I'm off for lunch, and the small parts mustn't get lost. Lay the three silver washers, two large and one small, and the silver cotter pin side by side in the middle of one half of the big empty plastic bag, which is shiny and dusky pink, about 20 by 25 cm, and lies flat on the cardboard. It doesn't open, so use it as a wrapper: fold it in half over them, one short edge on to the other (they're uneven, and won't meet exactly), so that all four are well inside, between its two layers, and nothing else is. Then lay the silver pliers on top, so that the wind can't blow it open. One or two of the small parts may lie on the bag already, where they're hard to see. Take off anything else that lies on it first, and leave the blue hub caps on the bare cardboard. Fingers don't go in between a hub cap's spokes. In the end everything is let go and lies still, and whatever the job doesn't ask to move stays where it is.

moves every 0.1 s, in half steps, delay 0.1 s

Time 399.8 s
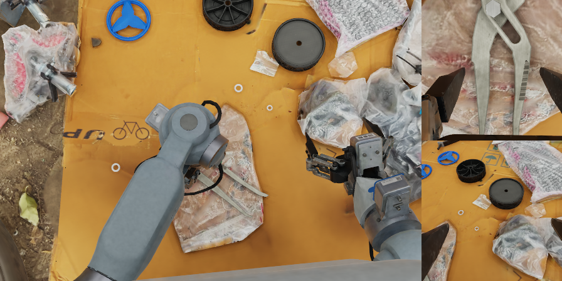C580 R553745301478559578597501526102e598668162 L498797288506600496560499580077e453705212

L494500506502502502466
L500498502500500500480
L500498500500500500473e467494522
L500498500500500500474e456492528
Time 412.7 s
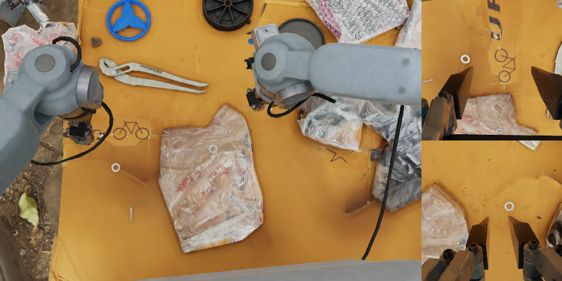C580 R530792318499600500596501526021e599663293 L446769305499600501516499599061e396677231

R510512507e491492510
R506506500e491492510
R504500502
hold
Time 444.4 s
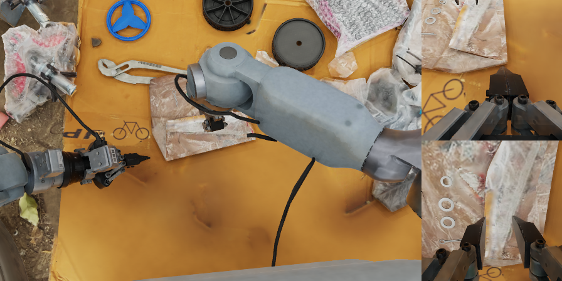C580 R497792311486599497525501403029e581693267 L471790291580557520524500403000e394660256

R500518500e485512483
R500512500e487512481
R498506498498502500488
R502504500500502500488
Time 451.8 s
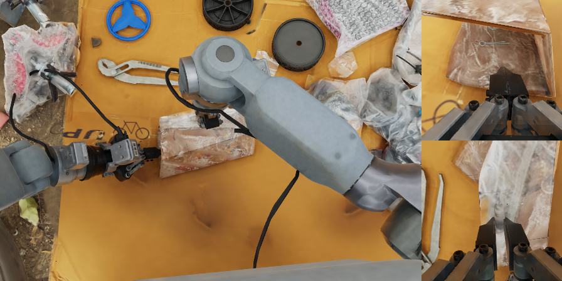C580 R495780311487599497524501403009e574700255 L479797295580557520524499403000e400670253

R501508510e503494514
R502500504
hold
hold
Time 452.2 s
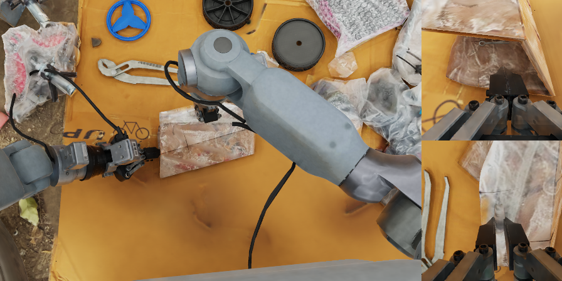C580 R495782313487599497524500403009e573699258 L479797295580557520524499403000e400670253

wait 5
R498508506
R497516514
R497516514 L498498500
R499510512 L494494498
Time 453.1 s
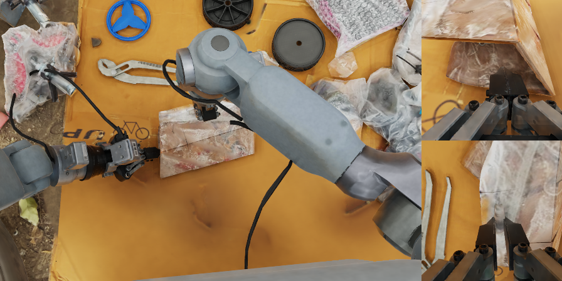C580 R494784315488599497524500403009e572699259 L479797295580557519524499403000e399670253

R497514510e507492518 L478492495e483498475
R495520512e507490522 L466490492e478498467
R503530514 L458488492
R501534512 L457484488
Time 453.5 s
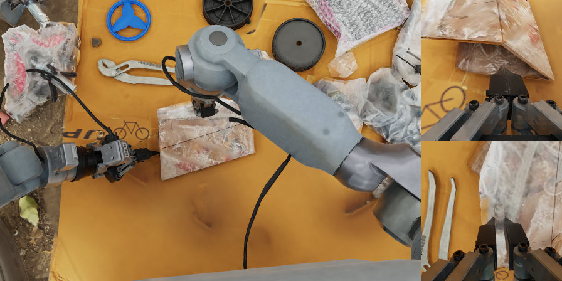C580 R493788317487599497524500403009e571698261 L474795294580557519524500403000e396668249

R498532506 L465480488
R498528508 L470478492
R498522506 L484480495e483494473
R498516504e503494512 L488486497e488500471
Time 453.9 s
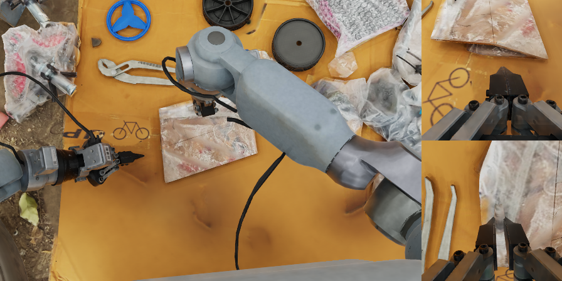C580 R493794319488599497524500403009e568698262 L467792292580557519523499403000e392665246

R498508502e507494510 L488494501
R504502504 L486500499
L486504499
L486504499
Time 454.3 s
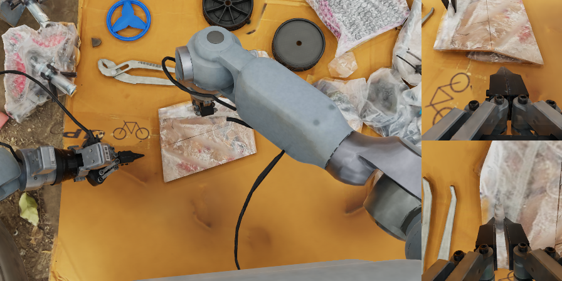C580 R493795319487599497524500403009e568697264 L468790292581556519523500403000e391665243

L486504499
L486504499
L488504499
L488504499
L488504497
L488504497
L490504499
L490504499
L490504497
L490504497
L490504497
L490504497
L490504497
R500500500500500502522 L490504497
R500500500500500502522 L490504497
R502496498500500500517 L490504497
R500494498500500500505 L490504497
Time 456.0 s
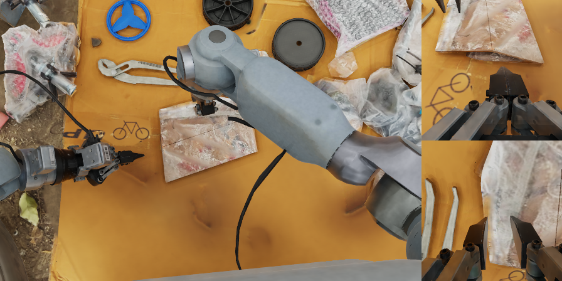C580 R493795319487599497524500403027e569697264 L468790292581556519523500403000e391665243

R500482498 L486498505499504512500
R502472498e521492513 L483490511499508524500e477468489
R510448499e537488516 L492466540500514536500e470450500
R520432501 L525444563502520538500
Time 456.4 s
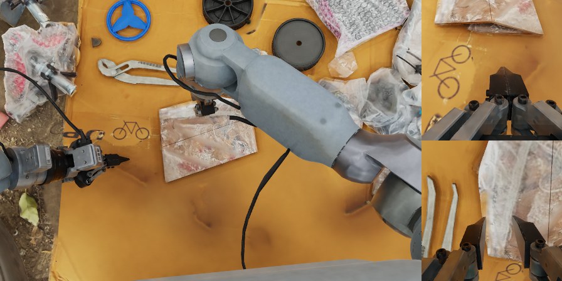C580 R494791318487599496523500403029e571696265 L459793290572567516522499402000e388661241

R500500500500500500500 L500500500500500500500
R500500500 L500500500500500500500
R509494488 L526500501500508504500
R506488502 L547488515504506496500
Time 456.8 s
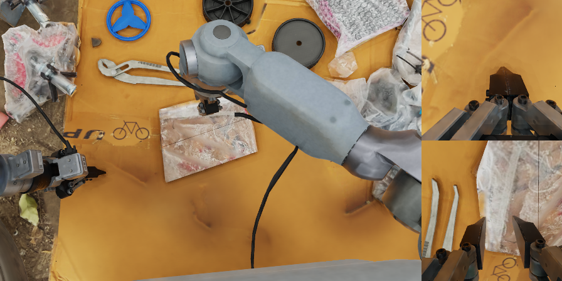C580 R496787318488599496523499403029e574695266 L447798285561578511523496403000e385658239

L536494500500504496500
L534496500500504496500
L534494500500504494500
L534494502502504494500
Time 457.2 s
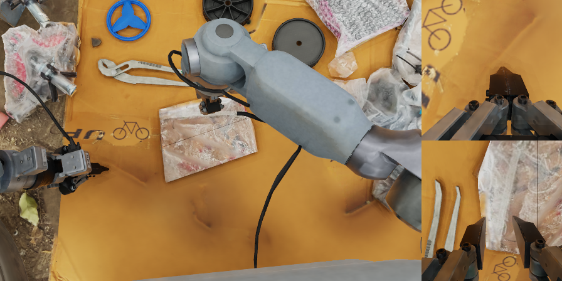C580 R496786318487599496523499403029e575695266 L448798285561578511522496403000e385658240

L532494502
L524496499
L514498499
L508498500
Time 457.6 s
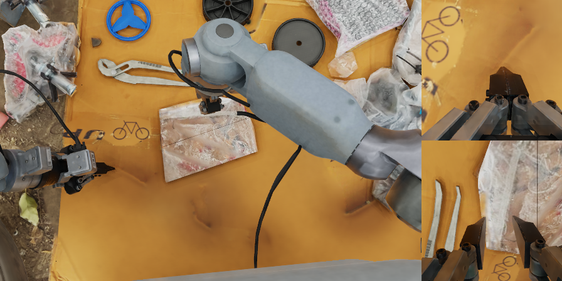C580 R496786318487599496523499403029e576695266 L452797286563577511521497402000e386658241

L506498500
hold
hold
hold
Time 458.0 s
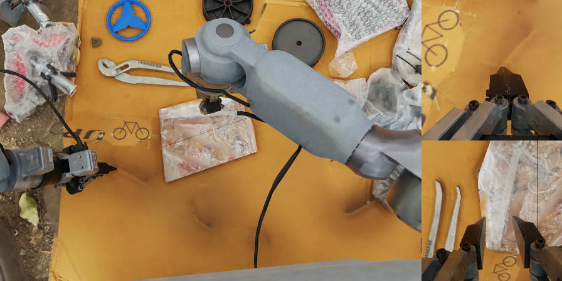C580 R496786318487599496523499403029e576695266 L453797285563577511521497402000e386658240

hold
R502486500500496498500 L500484500
R506472500502492498500 L500470502
R526458503504486498500 L496452506
R546452498504482496500 L498438508
R562464499504484496500 L503436520500502504500
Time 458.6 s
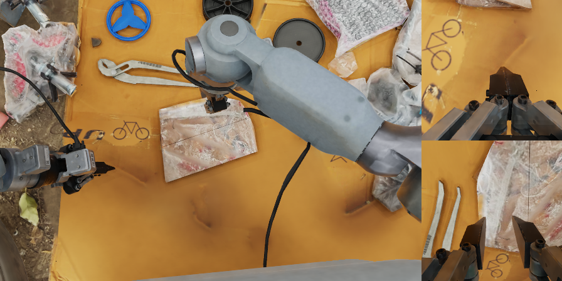C580 R500780318489599496530499405029e581693267 L452791285563577510521496402000e383654239

R562476497504484496500 L510440531502504508500
R560486495502486496500e560476507 L514444535502506508500
R558486493502486498500e560472507 L514460543501508514500
R566484498504486496500 L515472559503510520500
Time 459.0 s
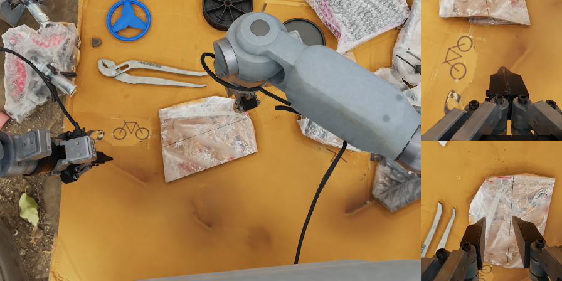C580 R513775317492600497540500408029e593689268 L453781289557581508518497402000e380647239

R562486497502488496500 L521474559503510518500
R558488493502488498500 L521482561501510518540e516510533
R564488493502486498500 L519490561501510520540e522518541
R562488493502488496500e558460503 L521490563503510516540
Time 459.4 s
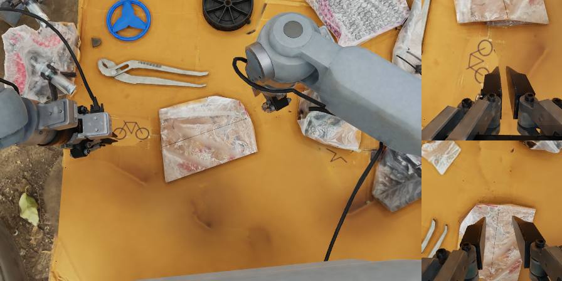C580 R527773316495600498548501412029e604684267 L456778300545589504510499401018e383647245

R560486495502488496500e556454507 L515494561503510518540
R566486498502486496500 L511496565501510522529
R562488495502488498500 L515496559501510520517
R560488495502486498500 L513496565501510522505
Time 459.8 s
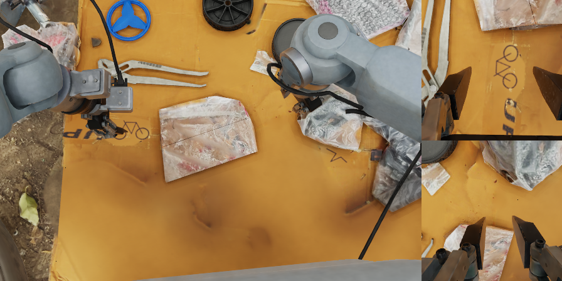C580 R540770315497600499556500417029e616676266 L460777311533594501502501400066e389650257

R564486493502484496500e550454493 L510498567501510526500
R552490495502490496500e540458498 L511494559503508518500
R538492498502492498500 L509500557501508518500
R530494496502490498500 L505512562499510526500
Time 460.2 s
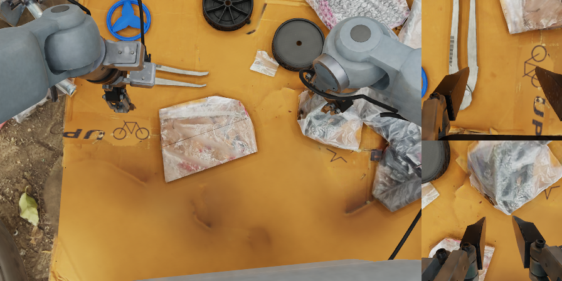C580 R552768314499600500563500422029e624669264 L463777322518598500494501400069e399651269

R526496497502494498500 L513506557501508520500
R508498498 L504518546501504514500
Re503486510 L496532536501504512500
Re503486514 L502532532501504510500
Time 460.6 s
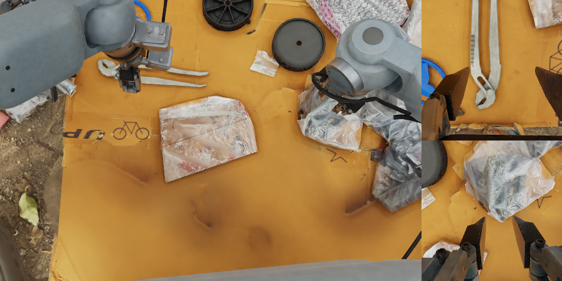C580 R556767314500600501566500424029e627666263 L466779331507600500489500401069e410652279

L497520516500500508500
L495520510
L496524508
L496524506
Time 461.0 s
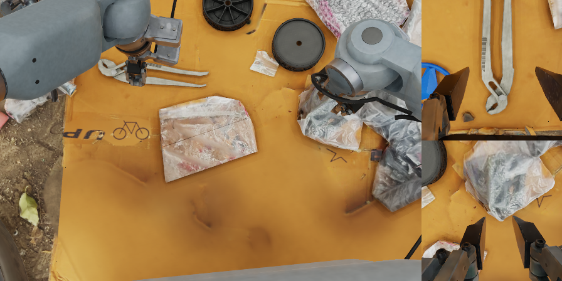C580 R556767314500600501566500425029e627665264 L467784336502600500487500401069e417655283

L496520506
L496516506
Re501488510 L498514504
Re501488512 L496514504
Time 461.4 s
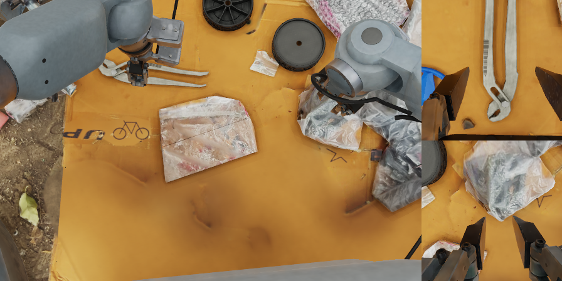C580 R556767314500600501566501425029e627664265 L468788337502600500487500401069e420657283

L498516504
L496514502
L496508502
L496502502
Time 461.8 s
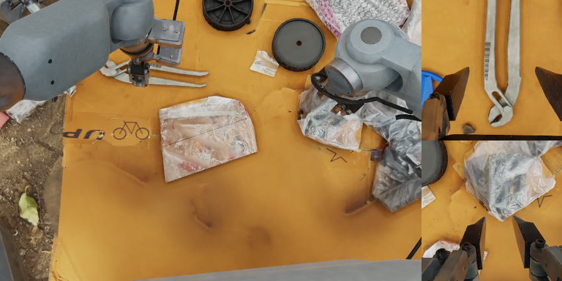C580 R556767314500600501566501425029e628663266 L468790337502600500487500401069e422659283

hold
hold
hold
hold
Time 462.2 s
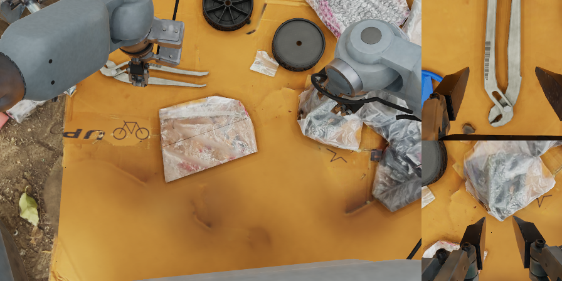C580 R556767314500600501566501425029e628663266 L468791338502600500487500401069e422659283

L492508500
L486514499
L480524497
L480530497
L484530497
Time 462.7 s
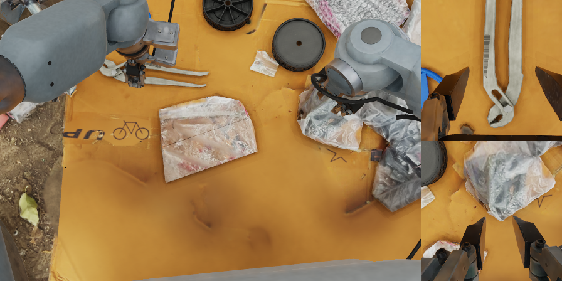C580 R556767314500600501566501425029e628663266 L465794338502600500487500401069e422660282

L492528498
L496520500
L498512498
L498506500500500500481
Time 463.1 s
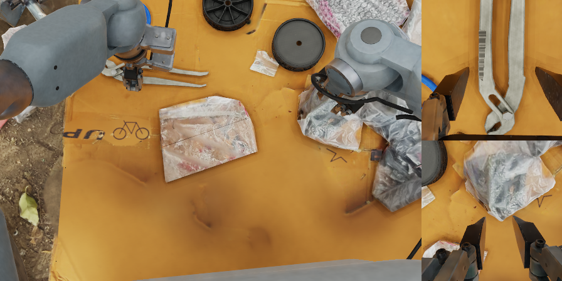C580 R556767314500600501566501425029e628663266 L464798337502600500487500401069e424663282

L500502500500502500481
L500500500500500500472
L500500500500500500481
L500500500500500498474
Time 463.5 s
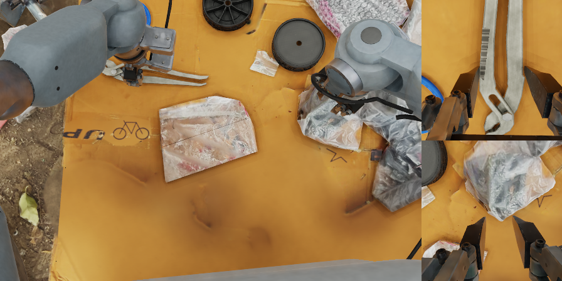C580 R556767314500600501566501425029e628663266 L463799337502600500487500401047e425663282

L500500500500500498474
L500490500500500500474
L500480500
L502462502
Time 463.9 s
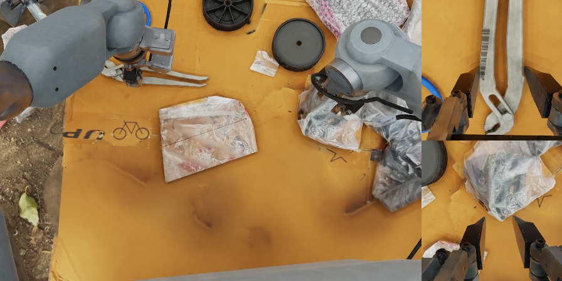C580 R556767314500600501566501425029e628663266 L463798337502600500487500401047e424662282

L502450506
L504464506
L506484504
L504496502
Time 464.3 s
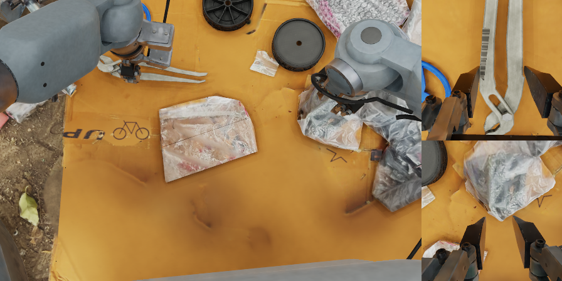C580 R556767314500600501566501425029e628663266 L463792337502600500486500401047e420659282

L500496502
L500496502
L500496502
L500496502
L502498502
hold
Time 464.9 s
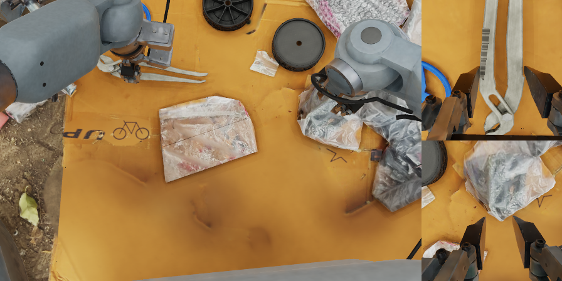C580 R556767314500600501566501425029e628663266 L463792337502600500486500401047e420658282

hold
L506492494500496500490
L513482489500492500490
L529482474500488498490
L542486464500486498490
L557494445498486498490
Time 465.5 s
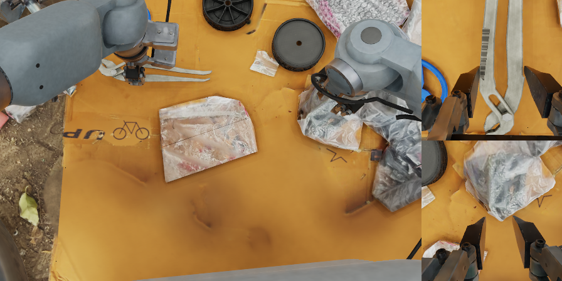C580 R556767314500600501566501425029e628663266 L466788334501600500494500400047e418658281

L566498433498486498490
L570500426498486498490
L574498424500486498490
L570500426500486500490e571400590
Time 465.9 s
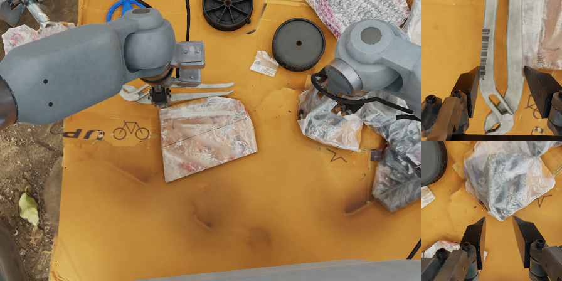C580 R556767314500600501566501425029e628663266 L480788322504600499507499400047e418658281

L554498431502488506490e582408582
L536508434502488508490e571448554
L531516438500494508490e555486527
L522524459
